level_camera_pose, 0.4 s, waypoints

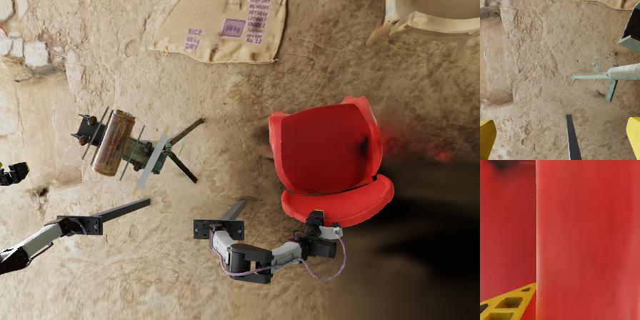R 142 1327 -258, 39 79 47, 20 43 -88, 30. L -942 1009 -46, -1 90 43, 100 0 3, 94. Camera 2003, -14 99 -3, 99 14 0
R535832185539579547520543412030 L264752239499590543600500503094

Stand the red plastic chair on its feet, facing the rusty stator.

R537832186536580549531539414000
